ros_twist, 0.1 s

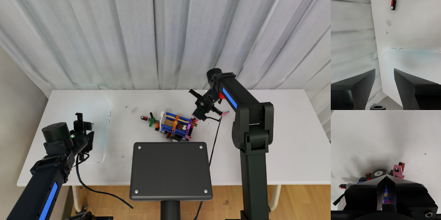R 486 -130 92, 2 35 -94, -52 -80 -31, 0. L 325 286 212, 75 -9 -65, -64 9 -76, 31. Camera 21 13 852, 52 1 -85, 2 -100 0

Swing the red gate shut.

right_twist: {linear: {x: -0.013, y: -0.013, z: 0.005}, angular: {x: 0.00, y: 0.00, z: 0.00}}
right_gripper: {position: 0.000}
left_twist: {linear: {x: 0.000, y: 0.000, z: 0.000}, angular: {x: 0.00, y: 0.00, z: 0.00}}
left_gripper: {position: 0.031}
